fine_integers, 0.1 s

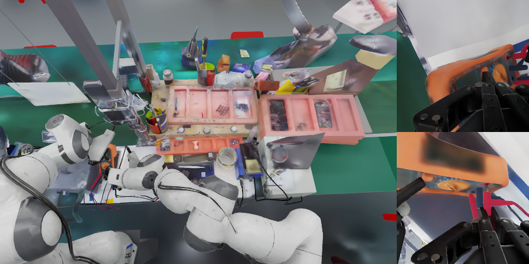R 310 409 74, 18 76 -63, -71 -34 -62, 8. L 396 409 112, -10 -15 -98, -93 36 4, 0. Camera 75 -38 1141, 40 0 -92, -3 -100 -1
31045,40920,7387,-20406,9677,2253,784,39580,40940,11201,16863,-24430,974,0

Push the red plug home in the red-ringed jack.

30718,41161,7503,-20422,9640,2355,40,39371,40740,9324,16881,-24512,1003,0
